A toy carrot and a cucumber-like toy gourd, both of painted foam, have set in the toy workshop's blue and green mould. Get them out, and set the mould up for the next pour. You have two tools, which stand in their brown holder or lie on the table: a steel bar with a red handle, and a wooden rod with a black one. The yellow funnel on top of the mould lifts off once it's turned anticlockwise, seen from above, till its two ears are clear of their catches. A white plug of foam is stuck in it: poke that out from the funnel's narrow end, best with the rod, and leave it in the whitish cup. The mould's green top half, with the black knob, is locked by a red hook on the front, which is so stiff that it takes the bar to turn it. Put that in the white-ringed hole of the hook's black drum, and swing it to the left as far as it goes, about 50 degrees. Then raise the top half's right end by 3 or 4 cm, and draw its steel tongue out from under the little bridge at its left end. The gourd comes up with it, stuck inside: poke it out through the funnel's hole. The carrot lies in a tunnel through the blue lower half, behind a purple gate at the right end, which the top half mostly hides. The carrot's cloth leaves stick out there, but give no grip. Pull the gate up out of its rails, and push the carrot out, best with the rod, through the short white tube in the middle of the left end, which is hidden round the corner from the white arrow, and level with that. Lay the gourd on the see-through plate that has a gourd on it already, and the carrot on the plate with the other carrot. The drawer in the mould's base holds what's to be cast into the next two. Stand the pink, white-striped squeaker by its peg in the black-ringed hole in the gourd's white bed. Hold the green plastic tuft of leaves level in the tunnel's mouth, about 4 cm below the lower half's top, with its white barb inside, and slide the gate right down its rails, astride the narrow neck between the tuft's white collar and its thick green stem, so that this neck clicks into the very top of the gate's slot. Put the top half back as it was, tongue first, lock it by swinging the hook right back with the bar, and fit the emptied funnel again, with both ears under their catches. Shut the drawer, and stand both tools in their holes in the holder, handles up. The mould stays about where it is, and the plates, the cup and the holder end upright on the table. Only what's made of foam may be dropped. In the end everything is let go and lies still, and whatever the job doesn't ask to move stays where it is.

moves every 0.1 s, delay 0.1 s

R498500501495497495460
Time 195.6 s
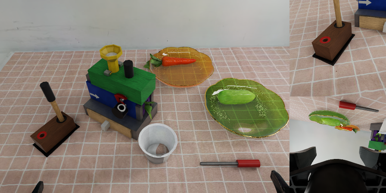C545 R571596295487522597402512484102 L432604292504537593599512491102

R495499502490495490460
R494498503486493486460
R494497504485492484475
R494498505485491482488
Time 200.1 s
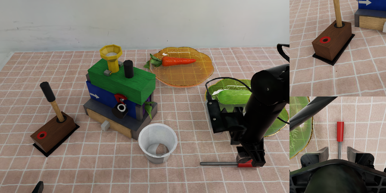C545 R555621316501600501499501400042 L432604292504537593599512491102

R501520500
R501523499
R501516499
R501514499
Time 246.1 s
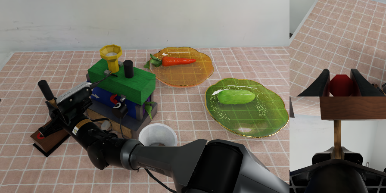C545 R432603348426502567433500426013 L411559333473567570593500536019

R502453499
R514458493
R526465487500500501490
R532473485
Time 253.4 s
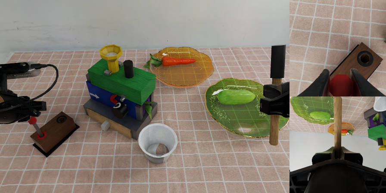C545 R556568318486553584401499484013 L425599334492579561599500513019

L500505499504500500490
L501505499504500500490
L501505499
L500504500
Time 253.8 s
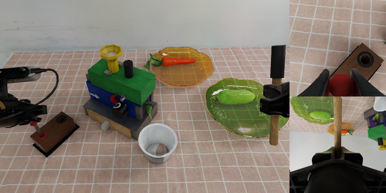C545 R556568318486553584401499484013 L425600334492576564599500512019

L500504499
L500505499
L500505499
L500504499
L500505499
L500505499
L500504499
L500505499
L500505499
L500504499
L500505499
L500505499499500500522
L500504499499500500522
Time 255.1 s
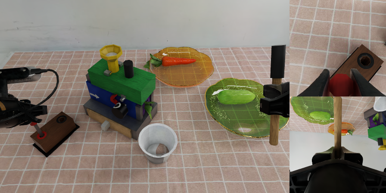C545 R556568318486553584401499484013 L425600334492576565599500512021

L500504499499500500516
L500502499
L500502499
L500502500
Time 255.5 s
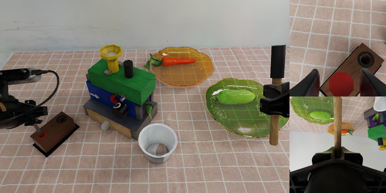C545 R556568318486553584401499484013 L425601334492576564599500512039

hold
L501490493
L502478486
L505468483500501500536
L507462484501502500536
L517468498502507499521
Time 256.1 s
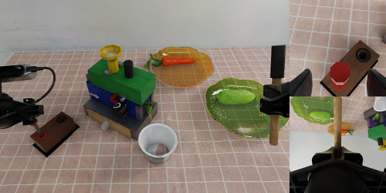C545 R556568318486553584401499484013 L425595330492576564599500512063

L525474511502512499500
L528481517502514498500
L531484520503514498500
L533486522503515498500
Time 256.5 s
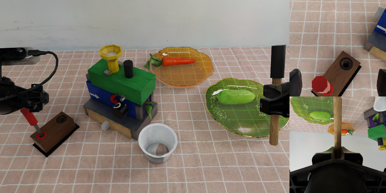C545 R556568318486553584401499484013 L432586334500574567600499500075

L532487521503514498500
L533485522504514498500
L535483523505514498500
L533483522506513498500
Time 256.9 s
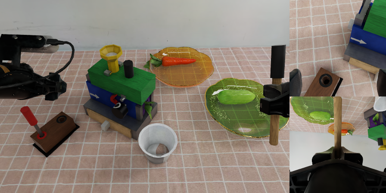C545 R556568318486553584401499484013 L443583341512572568599498484075

L534482522507514498500
L535481522507514498500
L534481521507513498500
L533481520508512497500
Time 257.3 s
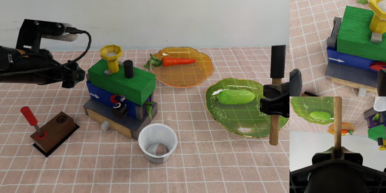C545 R556568318486553584401499484013 L454578348524568569595498469075

L531482518507511497500
L528483516507510498500
L524485513506509498500
L516488509505506498500
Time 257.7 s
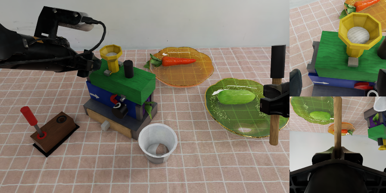C545 R556568318486553584401499484013 L464574353534563570590499457075

L513491509504504498500
L511493509503503499500
L511494509503502499500
L510494509503502499500
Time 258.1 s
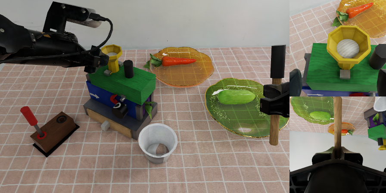C545 R556568318486553584401499484013 L468573356538561570588500452075

L509494508503502498500
L509494508503502498500
L509494508503502498500
L507494507503502499500
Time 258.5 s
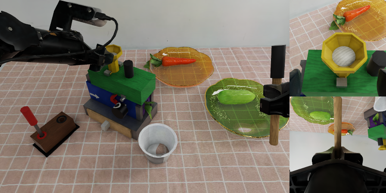C545 R556568318486553584401499484013 L470573358540560570587500450075

L505494505
L503494503
L502494502
L501494502
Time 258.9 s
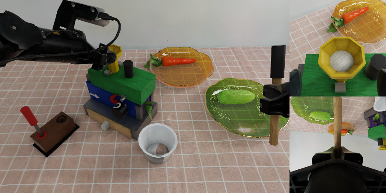C545 R556568318486553584401499484013 L471573359541559570586501449075

L501494502
L501494502
L501494502
L501495502
L501494502
L501495502
L501496502
L501496502
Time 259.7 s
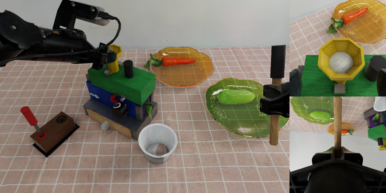C545 R556568318486553584401499484013 L472573359541559570586501449075

L501496501
L501496501
L501496501
L501496501
L501497501
L501496501
L501497501
L501497501
L501497501
L501497501
L501497501
L500498501
L501498501
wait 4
L504504506
L507508511500499499500
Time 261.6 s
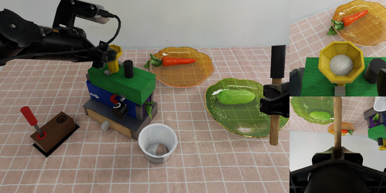C545 R556568318486553584401499484013 L472572359541558570586501449075

L507508509
L506508509
L506506509
L505506509
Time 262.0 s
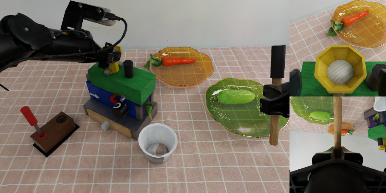C545 R556568318486553584401499484013 L474575363541558570586500449075

L504504506
L503504505
L503503505
L504504506
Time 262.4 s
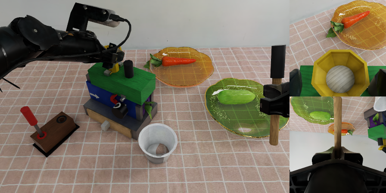C545 R556568318486553584401499484013 L476577365541558571586500450075

L504504506
L504504506
L502502504
L501501502
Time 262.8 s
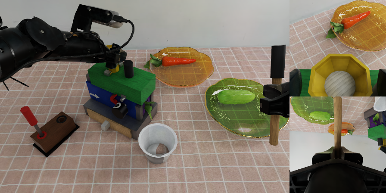C545 R556568318486553584401499484013 L477578367541558570586500450075

hold
hold
hold
L500500500500501500460
L500500500500501500460
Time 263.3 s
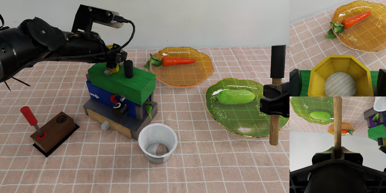C545 R556568318486553584401499484013 L477578367541558571586500450067

L500500500500500500460
L499500500500500500460
L499500500499500500460
L499500500499500500460
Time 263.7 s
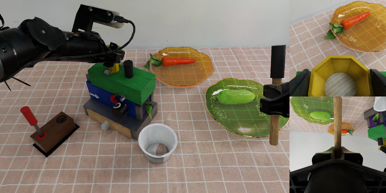C545 R556568318486553584401499484013 L477578367542557571586500449056

hold
hold
hold
hold
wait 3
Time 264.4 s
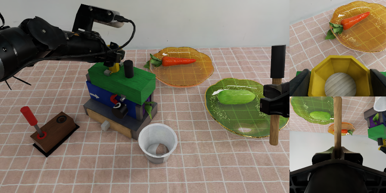C545 R556568318486553584401499484013 L477578367542558570586500449056

L499500499500492500490
L499500499500484499490
L499499500501479499490
L499499500501477499490
